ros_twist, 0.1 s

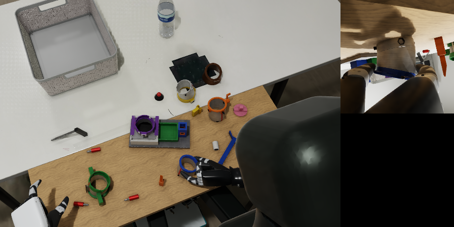R 340 -17 41, 75 51 -42, -48 86 19, 58, tips -19 33 218, -13 105 212, -21 60 145, -42 70 137, -64 81 133. L 390 377 128, 72 -61 -34, 69 58 43, 76, tips 21 66 187, 14 160 182, 26 99 132, 45 106 120, 66 117 112. Camera -4 184 1107, 44 -18 -88, -38 -93 0

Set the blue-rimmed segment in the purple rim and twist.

right_twist: {linear: {x: 0.017, y: -0.009, z: 0.041}, angular: {x: 0.01, y: -0.05, z: -0.02}}
right_gripper: {position: 0.013}
right_thumb: {thumb_x: 0.000, thumb_y: 0.000, thumb_z: 0.000}
right_index: {index_x: 0.000, index_y: 0.000, index_z: 0.000}
right_middle: {middle_x: 0.000, middle_y: 0.000, middle_z: 0.000}
right_ring: {ring_x: 0.000, ring_y: 0.000, ring_z: 0.000}
right_little: {little_x: 0.000, little_y: 0.000, little_z: 0.000}
left_twist: {linear: {x: 0.000, y: 0.000, z: 0.000}, angular: {x: 0.00, y: 0.00, z: 0.00}}
left_gripper: {position: 0.084}
left_thumb: {thumb_x: 0.000, thumb_y: 0.000, thumb_z: 0.000}
left_index: {index_x: 0.000, index_y: 0.000, index_z: 0.000}
left_middle: {middle_x: 0.000, middle_y: 0.000, middle_z: 0.000}
left_ring: {ring_x: 0.000, ring_y: 0.000, ring_z: 0.000}
left_little: {little_x: 0.000, little_y: 0.000, little_z: 0.000}
